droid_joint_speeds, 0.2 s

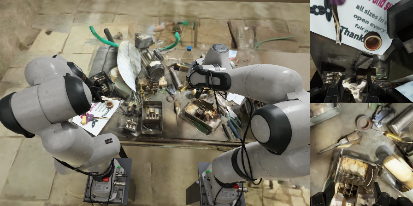R joints 23 -12 -9 -147 4 138 -58, 425 -186 193, 2 9 -100, 94 -35 -1, 68. L joints 26 -7 -3 -148 -31 124 -47, 380 368 160, -2 -46 -89, 100 0 -2, 40. Camera -197 24 1115, 50 3 -86, 5 -100 -1

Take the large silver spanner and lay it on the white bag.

[-0.15, -0.02, -0.05, -0.02, -0.18, -0.06, 0.11, 0.24, 0.15, 0.31, 0.15, 0.13, -0.02, -0.02, 0.32, 1.00]
